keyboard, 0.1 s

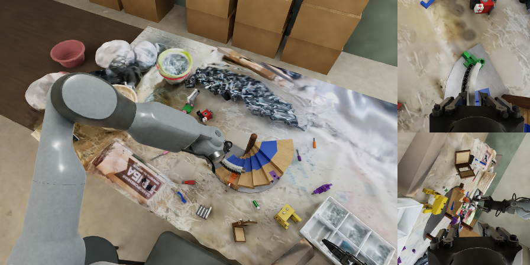R 386 782 95, -63 24 74, -52 -84 -17, 37. L 89 859 430, 20 92 35, 84 -34 42, 23. Camera 949, 0 85 53, 100 0 0

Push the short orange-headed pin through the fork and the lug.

R> d1 f3 w8 e2 j2 L> a2 r10 s3
